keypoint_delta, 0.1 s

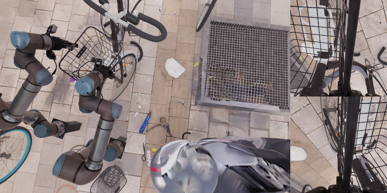R -233 868 299, 15 81 57, -80 -25 55, 5. L -454 862 450, 43 83 35, -81 19 55, 5. Camera 1812, 0 99 13, 100 0 0

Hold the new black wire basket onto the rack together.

R499505500496499503504502497 L501504498506498497498500502
